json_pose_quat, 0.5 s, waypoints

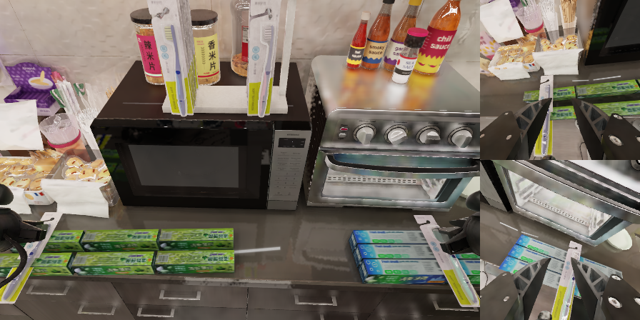R 471 -451 174, 67 6 -74, 33 -92 22, 34. L 422 422 166, 63 11 -77, 0 -99 -14, 33. Camera 82 -42 696, 74 5 -68, 6 -100 0
{"right": {"position": [0.471, -0.451, 0.174], "rotation": [0.043, 0.913, 0.195, 0.356], "gripper": 0.034}, "left": {"position": [0.422, 0.422, 0.166], "rotation": [0.067, -0.941, 0.022, -0.331], "gripper": 0.033}}

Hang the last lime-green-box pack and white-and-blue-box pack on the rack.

{"right": {"position": [0.450, -0.521, 0.105], "rotation": [-0.010, 0.959, 0.029, 0.283]}, "left": {"position": [0.395, 0.480, 0.097], "rotation": [0.008, -0.971, -0.028, -0.237], "gripper": 0.034}}
